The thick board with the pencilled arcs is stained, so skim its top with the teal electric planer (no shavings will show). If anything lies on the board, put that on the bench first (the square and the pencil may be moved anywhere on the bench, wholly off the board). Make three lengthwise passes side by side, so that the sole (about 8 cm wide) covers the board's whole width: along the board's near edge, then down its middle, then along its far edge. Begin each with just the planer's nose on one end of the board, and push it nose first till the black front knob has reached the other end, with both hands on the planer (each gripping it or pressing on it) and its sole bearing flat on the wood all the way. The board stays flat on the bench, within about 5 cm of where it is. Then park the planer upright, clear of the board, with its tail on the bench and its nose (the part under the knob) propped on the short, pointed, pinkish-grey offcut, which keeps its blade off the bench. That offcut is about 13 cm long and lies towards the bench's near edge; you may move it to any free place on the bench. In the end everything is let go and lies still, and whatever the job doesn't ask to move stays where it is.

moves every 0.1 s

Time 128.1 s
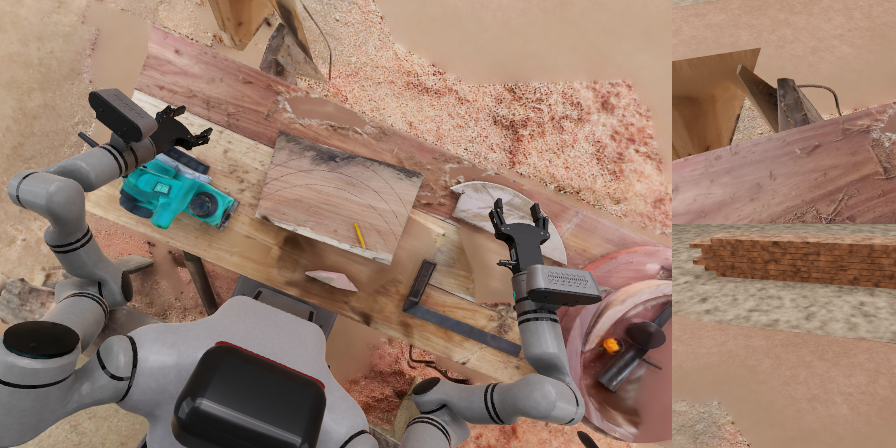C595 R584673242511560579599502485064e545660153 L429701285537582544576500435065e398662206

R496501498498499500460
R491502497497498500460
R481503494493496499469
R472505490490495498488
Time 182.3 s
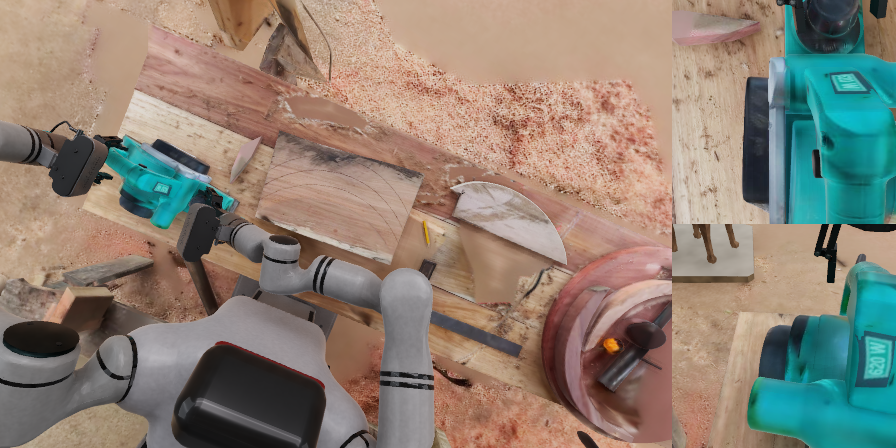C595 R424709241435572524535500594064e526630209 L387698264508600495449500414063e359622221

R498501501 L500504500
R499502502 L501504500
R498502500 L502504500
R498502499 L501504500
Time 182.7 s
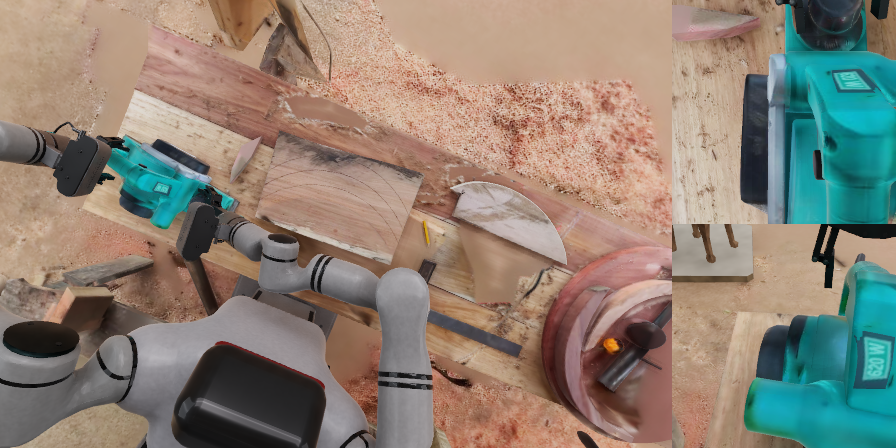C595 R424709241435572524535500594064e525630209 L388699264507600495449499414063e360623221

R497502500 L501505500
R498502500 L500503500
R499501499500499500460 L500501500500500500460
R500501499500499499460 L500501500501500500460
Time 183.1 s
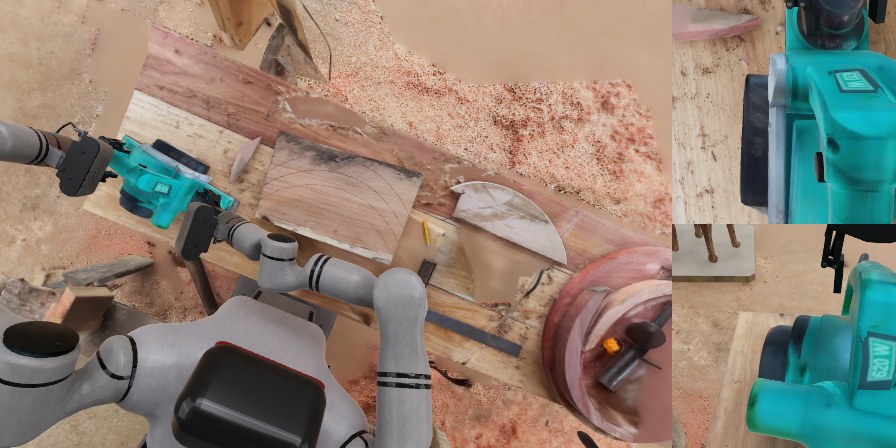C595 R424710241435572523534500594049e524630209 L388700264507600495449499414043e360623221

R500500500500500499460 L500501500501500500460
R500500500500500500460 L500500500500500500467
R500500500500500500460 L500500500500500500467
R500500500500500500460 L500500500500500500467
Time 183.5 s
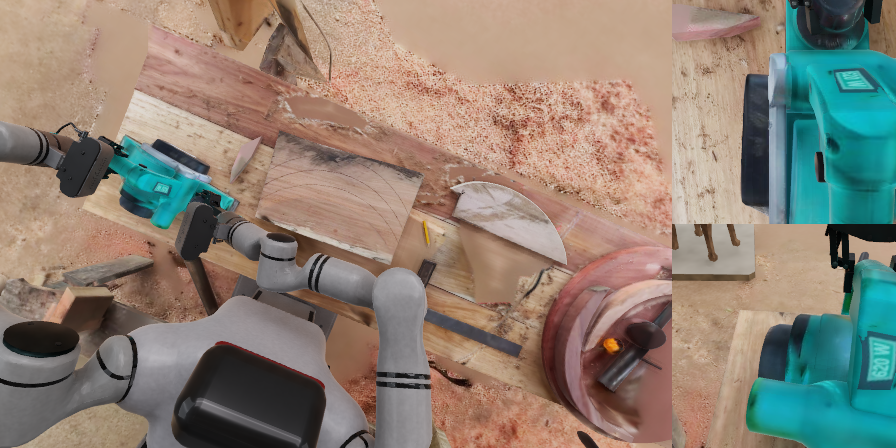C595 R424710241435573523534500594045e524629209 L388700264507600496449500414034e360623221

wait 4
R500499500 L500499500
R500498500
R500495500 L500496500
R500492500 L500493500
R498489500 L499489501
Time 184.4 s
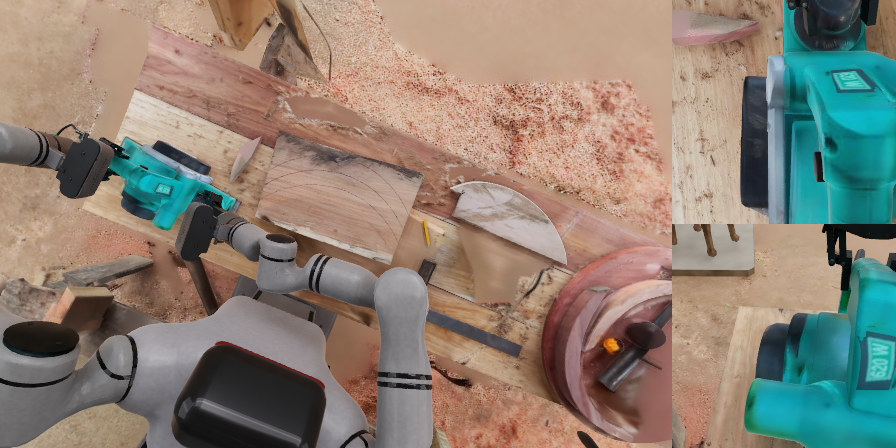C595 R425709241436574523534500594044e525629210 L388700263508600495449499414034e359623221

R496486501 L498486503
R497485501 L498486503
R497485501 L499486503
R497485501e501487505 L498485504
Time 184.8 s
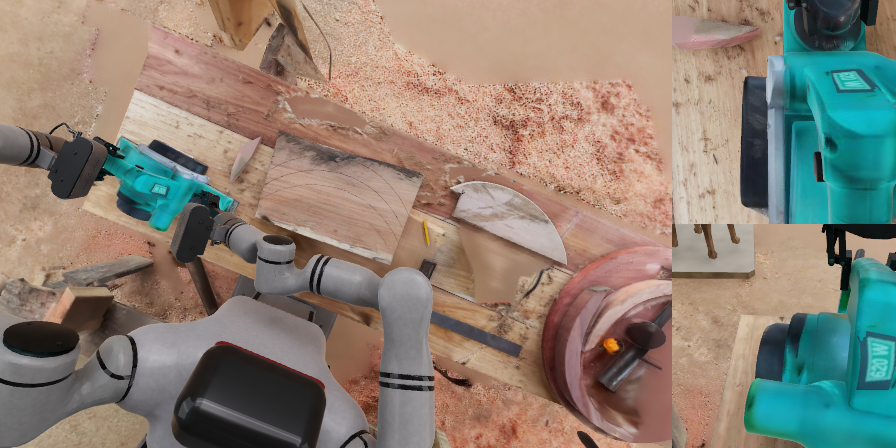C595 R424705241436574523535500594044e526626211 L388695263508600495449499414034e359621221

R497484502e501486506 L498485504
R497485501 L499486503
R497485501 L499486503
R497484500 L499485503
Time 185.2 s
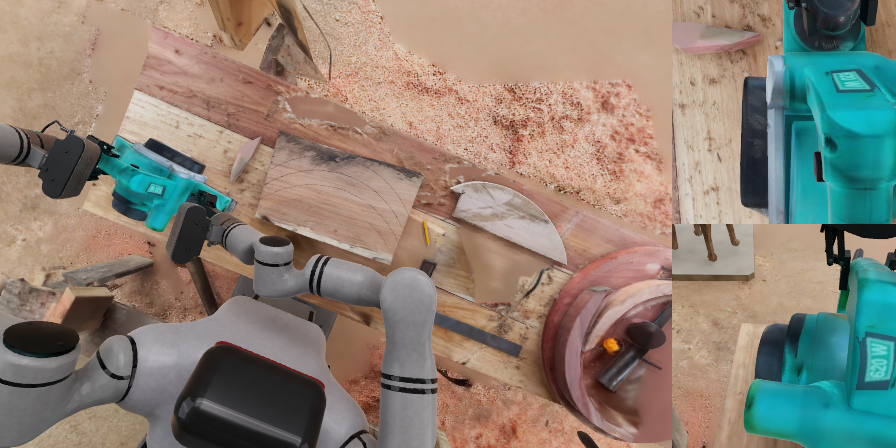C595 R424700241436574523535500594044e526622212 L388691263508600495450499414034e358618222

R498484500 L499485503
R500484500 L501485502501500500490
R502485500500498501490e505484504 L503486501
R506488500500497502490e509483504 L506489499501499501490
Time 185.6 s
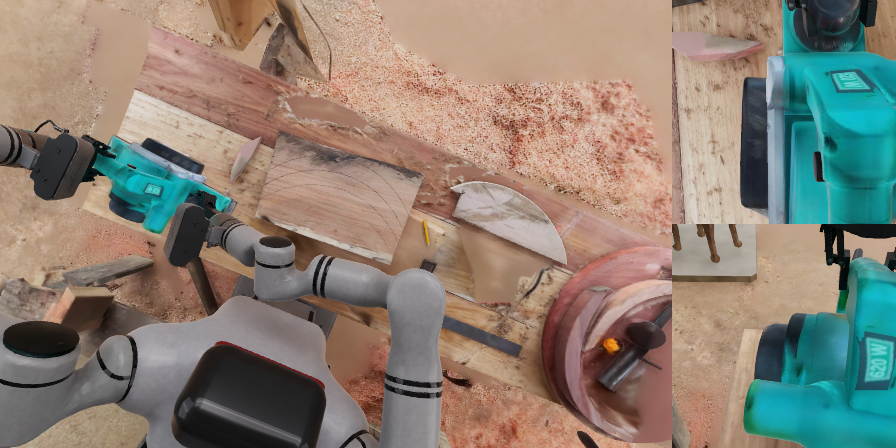C595 R426696241436574522533500594044e528618213 L389687262508600494451499413034e358616222

R510491499500497502490 L510491498501498501490
R506493500 L507494500
R507494499500498501490 L507495500501499500490
R509495499501497501490 L509496498501498500490
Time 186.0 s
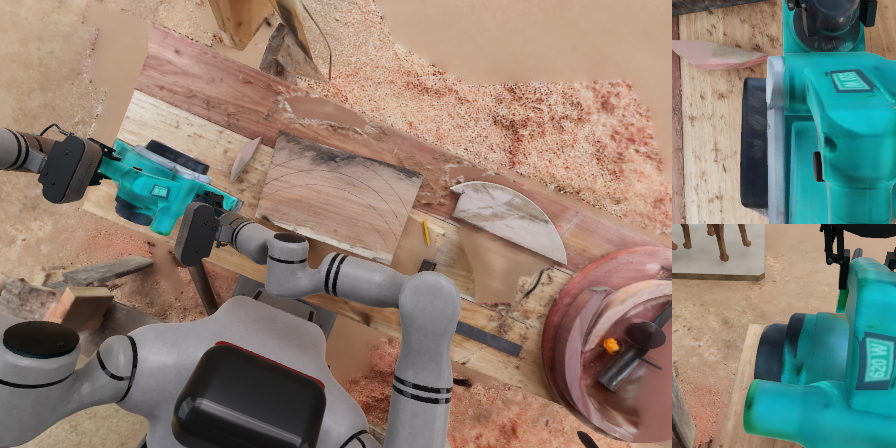C595 R430695240435574520530500595044e532615214 L393685261508600495454499411034e358616223

R508496499501497501490 L508496499
R508497499500497502490 L508497499501499501490
R510497498500497502490e515504496 L510497498501498501490
R508497498e513506495 L508497499
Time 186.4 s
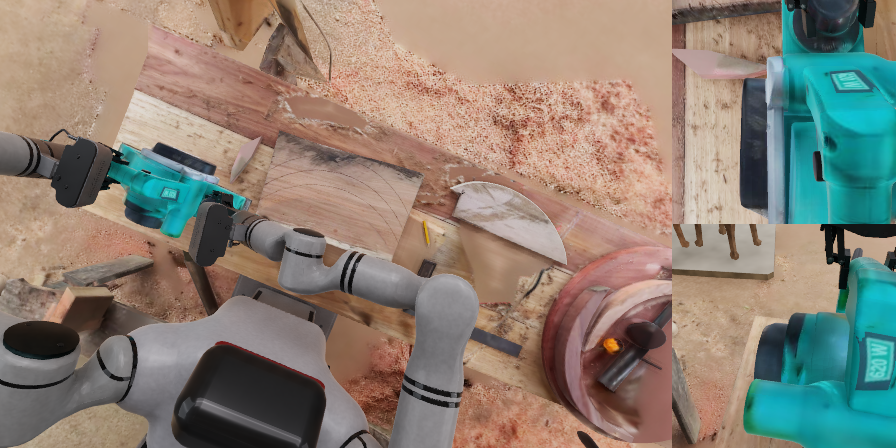C595 R435695240434573518526500597044e536614213 L397685259508600495458499409034e359617224

R508496498500498501490 L508497499502500500490
R510496498500497501490 L510497497501498500490
R508497499 L508497499
R508497498499498501490e512506495 L508497499501499501490
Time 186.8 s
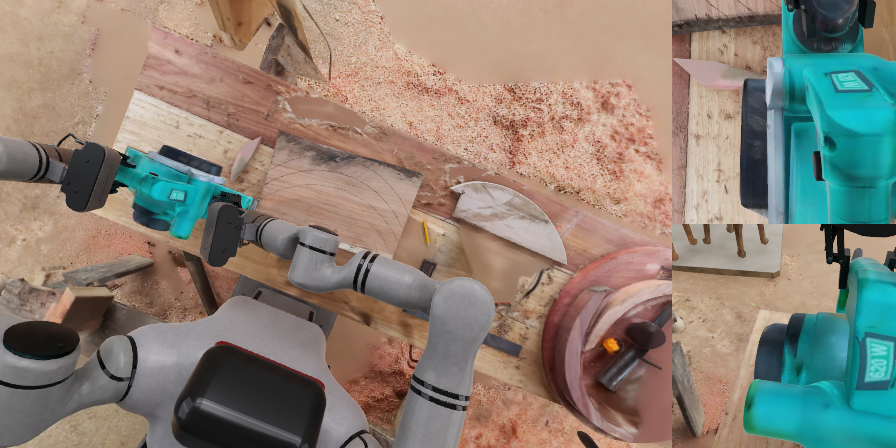C595 R439695239434573516523500597044e541615211 L400685257508600495461499408034e359618224

R511497497499497501490e514508493 L510497497501498501490
R508497498 L509497499e500496503
R508497498500498501490 L509497500502500500490e500495504
R510497498500497501490 L510496498501498500490
